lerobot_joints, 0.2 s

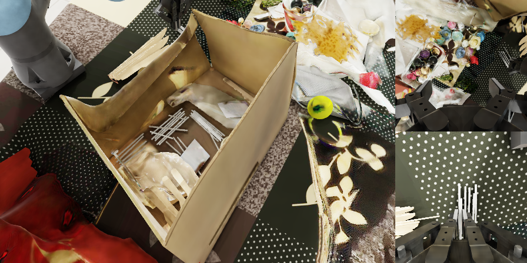R joints -136 -86 141 -145 -90 -128, 158 91 37, 0 -1 -100, 13 99 -1, 5. L joints -203 -118 115 -90 -90 19, 330 254 330, 2 -2 -100, -66 -75 0, 85. Camera 638 -353 615, -30 34 -89, 75 66 0
{"right_j1.pos": -135.6, "right_j2.pos": -85.7, "right_j3.pos": 141.3, "right_j4.pos": -145.1, "right_j5.pos": -90.2, "right_j6.pos": -127.9, "right_grip.pos": 5, "left_j1.pos": -202.9, "left_j2.pos": -117.5, "left_j3.pos": 115.5, "left_j4.pos": -89.6, "left_j5.pos": -90.3, "left_j6.pos": 18.5, "left_grip.pos": 100}

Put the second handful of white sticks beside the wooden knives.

{"right_j1.pos": -135.3, "right_j2.pos": -86.0, "right_j3.pos": 141.4, "right_j4.pos": -145.0, "right_j5.pos": -90.1, "right_j6.pos": -127.7, "right_grip.pos": 1, "left_j1.pos": -202.9, "left_j2.pos": -117.5, "left_j3.pos": 115.5, "left_j4.pos": -89.6, "left_j5.pos": -90.3, "left_j6.pos": 18.5, "left_grip.pos": 100}
